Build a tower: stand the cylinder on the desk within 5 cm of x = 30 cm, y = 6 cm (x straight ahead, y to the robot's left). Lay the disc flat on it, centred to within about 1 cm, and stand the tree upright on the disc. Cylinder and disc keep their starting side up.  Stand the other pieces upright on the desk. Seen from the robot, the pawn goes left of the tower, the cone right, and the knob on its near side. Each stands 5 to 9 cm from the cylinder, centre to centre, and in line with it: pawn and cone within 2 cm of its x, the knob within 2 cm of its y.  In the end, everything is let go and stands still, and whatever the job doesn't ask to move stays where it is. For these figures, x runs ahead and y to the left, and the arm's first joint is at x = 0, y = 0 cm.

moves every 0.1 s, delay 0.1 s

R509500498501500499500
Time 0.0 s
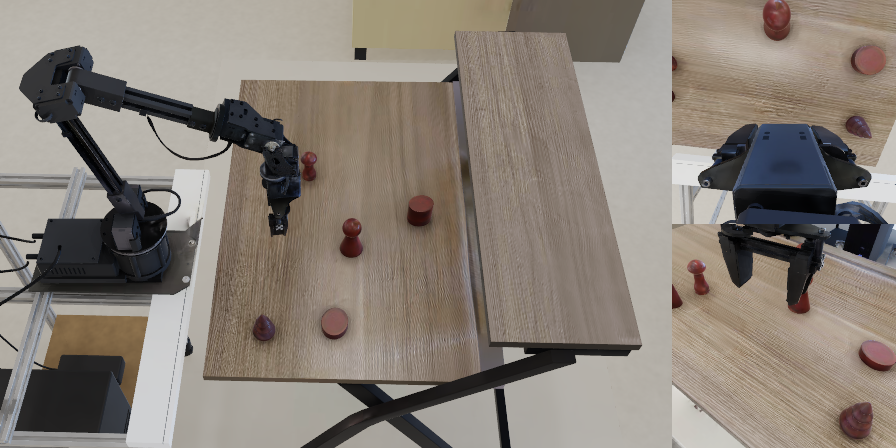C554 R480725419498600495484505599050

R519501498501500497500
R534505497501500498500
R546509498502500499500
R550513508502497502500
R551514518502494504500
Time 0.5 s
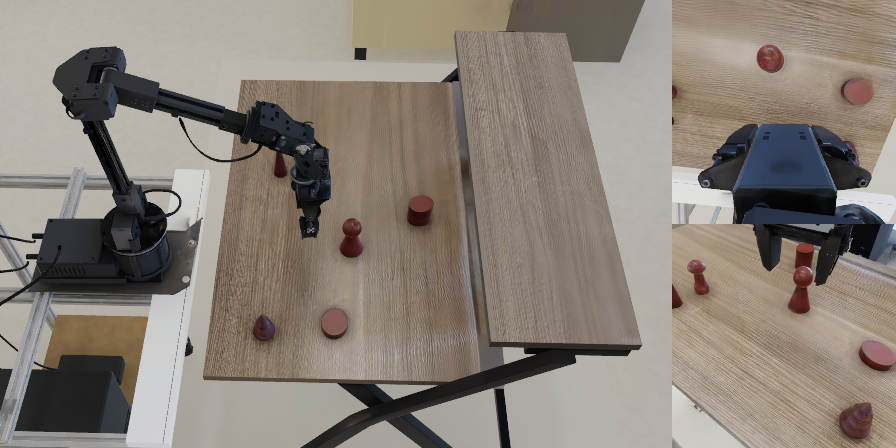C554 R496726418501600496482504598050

R552515521501497503500
R552516524502500502500
R550516527502500501500
R549516531501499501500
R543516536501498501500
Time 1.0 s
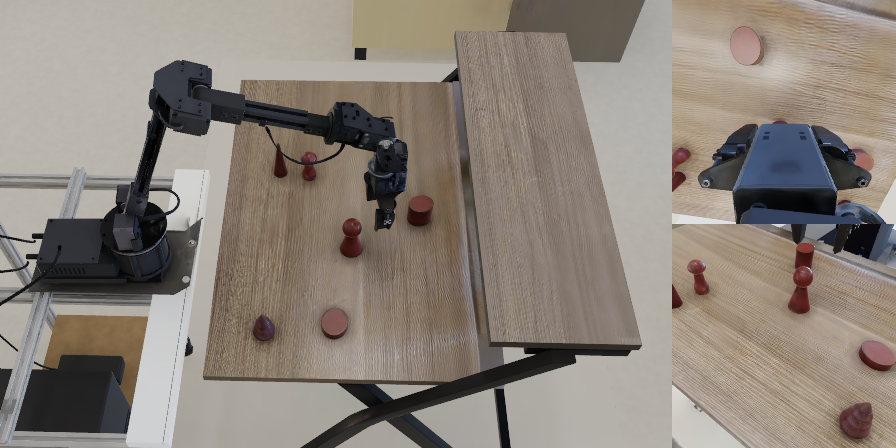C554 R523730429500600497477503597050

R539515537502498501500
R528513531
R520512525501499501500
R510520516
R503531510
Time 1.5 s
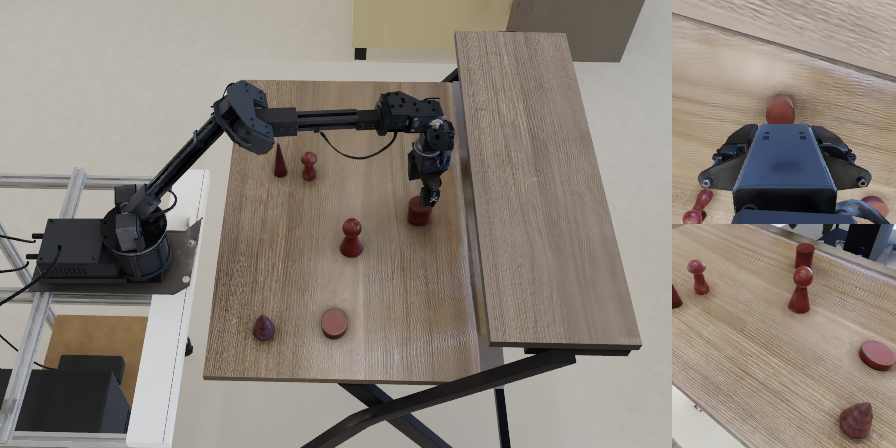C554 R536734440500600498474501596050

R500520503500501501500
R500506498
hold
R501502502
R500503503
R501503503
R500504503
R500502503
R500503503
R501503502
R501503503
R500502504
R500503503
R500504503
R500503502
R500503503
R501503503
R501503503
R500503503
R501503503
R500503502
R500503503
R500503503
R501503503
R500503503
R500503503
R500503503
R501510499
R501517495
R501522496
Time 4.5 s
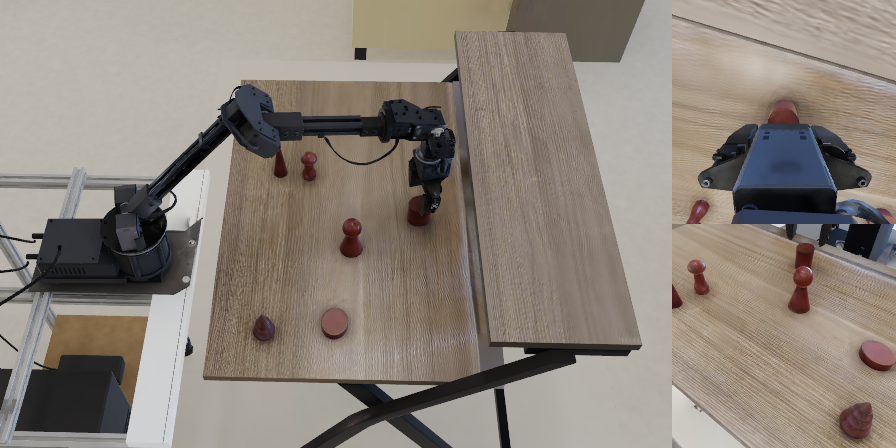C554 R537740441500600498474502596050

R500524497500501501500
R499524499
R499522501
R500512503
R500502506
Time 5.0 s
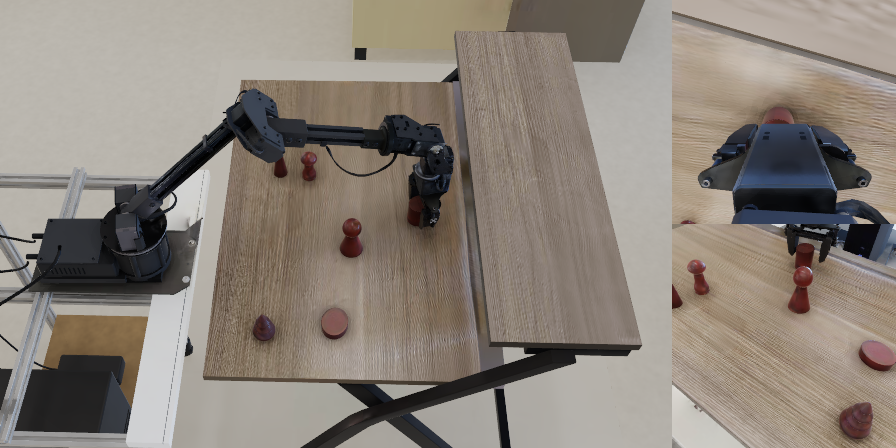C554 R537747439499600498474502597050

R500501506
R500503504
R500504503
R500504503
R500504503
R500504503
R499504503
R500504503
R500504503
R500503503
R500503503
R500504503
R500504502
R500504502
R500503502
R500503503
R500504503
R500504503
R500504503
R500504503
R500503503
R500504503
R500504502
R500504503
R499504503
R499503506
R498504510
R499505508
R499507508
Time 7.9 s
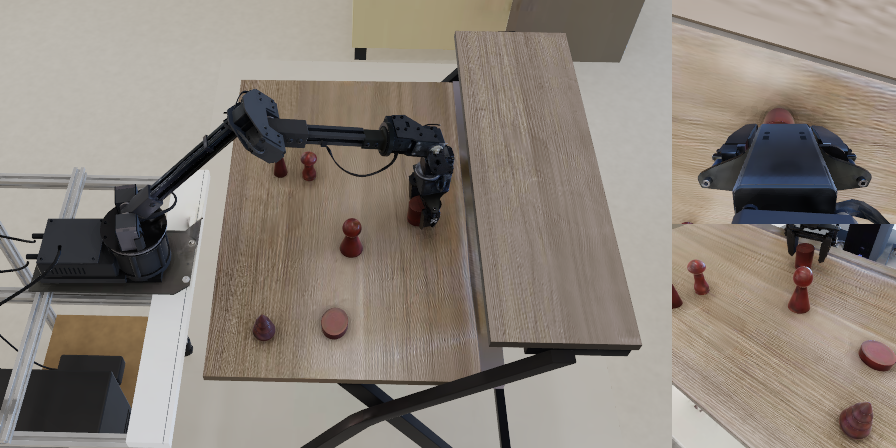C554 R537747440500600498474502596050

R499505504
R500503500
R500503501
R500504501
R500504502
R500504503
R500504503
R500504503
R500504503
R500504502
R499504503
R500504503
R500504502
R500504502
R500504503
R500504503
R500504503
R500504503
R500504502
R500504503
R499505503
R500503502
R500503501
R500503502
R500503502
R499503502
R500503502
R500502501500500500460
R500503502500500500460
R500503501500501500465
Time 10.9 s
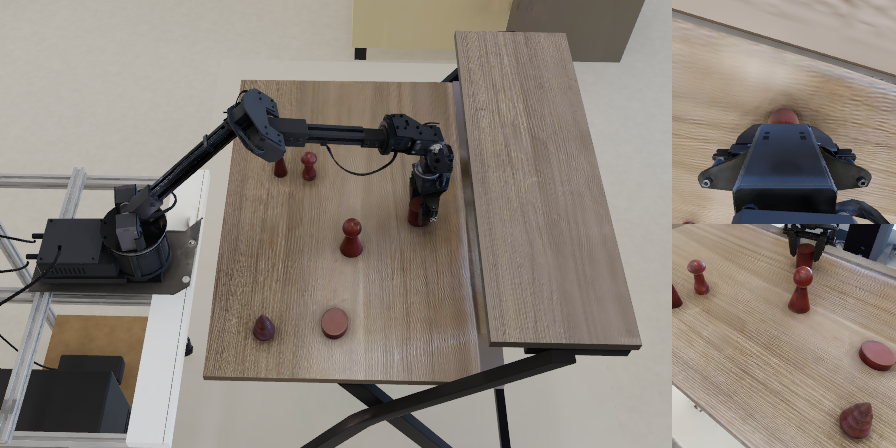C554 R537747440499600498473502596035

R500503501500501500466
R500496501500500500466
R502489501500500499466
R493485506500503501490
R483483511500506502490
